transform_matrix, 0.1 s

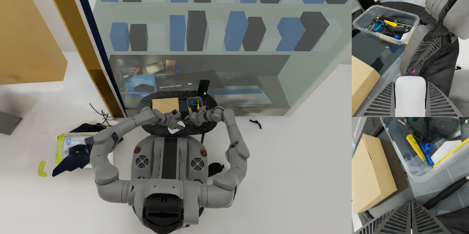R 626 -88 17, 26 59 -77, -31 -70 -64, 0. L 591 -58 24, 33 -48 -81, -82 -57 0, 63. Camera -157 -29 1326, 53 0 -85, 5 -100 2
right matrix: 0.917 -0.305 0.259 0.626 -0.400 -0.703 0.588 -0.088 0.002 -0.642 -0.766 0.017; gripper: 0.000
left matrix: 0.462 -0.823 0.332 0.591 -0.665 -0.569 -0.483 -0.058 0.587 0.002 -0.810 0.024; gripper: 0.063

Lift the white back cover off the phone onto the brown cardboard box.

right matrix: 0.919 -0.301 0.255 0.624 -0.395 -0.704 0.590 -0.084 0.002 -0.643 -0.766 0.017
left matrix: 0.455 -0.822 0.342 0.594 -0.655 -0.569 -0.497 -0.062 0.603 0.002 -0.798 0.026; gripper: 0.052
